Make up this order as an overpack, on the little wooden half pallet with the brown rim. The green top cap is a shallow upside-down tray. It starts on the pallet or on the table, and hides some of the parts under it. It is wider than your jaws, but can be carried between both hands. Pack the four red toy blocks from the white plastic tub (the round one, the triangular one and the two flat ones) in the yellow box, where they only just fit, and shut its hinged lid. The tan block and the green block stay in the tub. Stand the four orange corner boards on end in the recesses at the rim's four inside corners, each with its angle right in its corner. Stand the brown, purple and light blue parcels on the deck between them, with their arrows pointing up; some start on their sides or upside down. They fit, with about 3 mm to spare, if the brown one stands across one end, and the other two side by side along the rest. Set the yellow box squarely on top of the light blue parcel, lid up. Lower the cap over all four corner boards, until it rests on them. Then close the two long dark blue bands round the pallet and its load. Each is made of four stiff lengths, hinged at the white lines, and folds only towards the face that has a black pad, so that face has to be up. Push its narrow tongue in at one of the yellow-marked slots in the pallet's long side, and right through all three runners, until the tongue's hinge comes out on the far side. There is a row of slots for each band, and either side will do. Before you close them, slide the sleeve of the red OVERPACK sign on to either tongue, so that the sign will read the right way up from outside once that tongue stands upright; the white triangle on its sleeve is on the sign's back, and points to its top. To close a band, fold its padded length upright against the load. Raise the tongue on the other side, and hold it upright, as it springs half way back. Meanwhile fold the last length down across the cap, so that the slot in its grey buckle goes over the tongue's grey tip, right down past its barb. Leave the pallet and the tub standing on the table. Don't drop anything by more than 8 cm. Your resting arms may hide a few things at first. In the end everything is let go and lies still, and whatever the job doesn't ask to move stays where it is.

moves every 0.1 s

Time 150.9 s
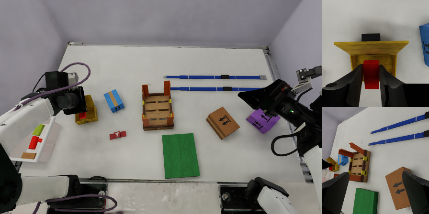C563 R569628321453530583573566517091 L410667331487586550598502521024

L501505505504500502500
L501503504503499502500
L500501503
L499500503
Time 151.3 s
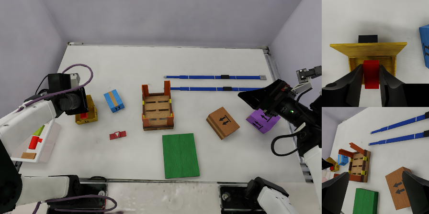C563 R569628321453530583573566517091 L411668331486584552598503520024

L499500502
hold
hold
hold
